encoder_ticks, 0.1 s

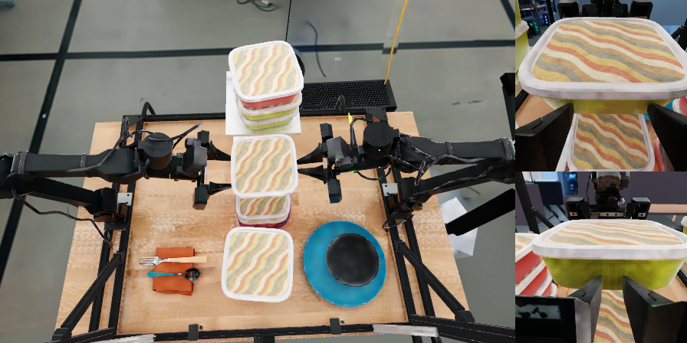R joints -6 59 48 -5 -5 -1, 24 -97 317, 1 96 -28, 100 -1 -1, 17. L joints 6 66 49 0 6 2, 23 69 300, 0 -95 -30, -100 0 0, 65. Camera -256 16 968, 38 -2 -92, -4 -100 0
1983,2718,2598,1986,1988,2033,17,2117,2803,2604,2047,2111,2067,65

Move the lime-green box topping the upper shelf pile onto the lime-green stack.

1988,2718,2558,2033,1990,2035,17,2115,2806,2577,2083,2110,2066,66
